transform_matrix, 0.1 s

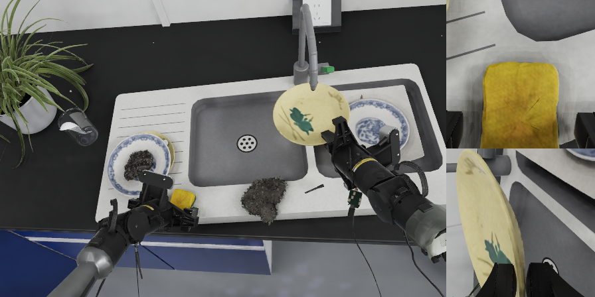R 420 -93 161, 78 37 -50, -45 -22 -87, 5. L 299 248 73, 51 -16 -85, -26 -96 2, 69. Camera 19 -8 855, 48 17 -86, 7 -98 -16
right matrix: 0.432 -0.446 0.784 0.420 -0.902 -0.222 0.370 -0.093 0.009 -0.867 -0.498 0.161; gripper: 0.005
left matrix: 0.821 -0.264 0.506 0.299 -0.213 -0.964 -0.157 0.248 0.529 0.021 -0.848 0.073; gripper: 0.069

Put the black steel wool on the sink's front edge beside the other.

right matrix: 0.426 -0.434 0.794 0.426 -0.904 -0.220 0.366 -0.096 0.016 -0.874 -0.486 0.163; gripper: 0.000
left matrix: 0.817 -0.288 0.499 0.309 -0.259 -0.957 -0.129 0.259 0.515 -0.024 -0.857 0.117; gripper: 0.071
